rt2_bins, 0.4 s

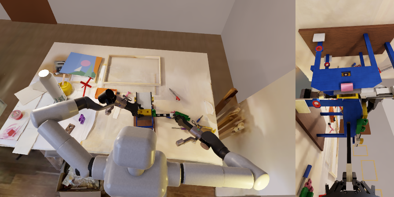R 394 -204 121, 63 77 -1, 2 0 100, 12. L 379 15 174, 8 -73 -68, 100 9 2, 42. Camera -195 -36 1152, 57 1 -82, 6 -100 3

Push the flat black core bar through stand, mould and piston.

0 127 135 128 128 128 128 255 128 128 128 128 128 128 147
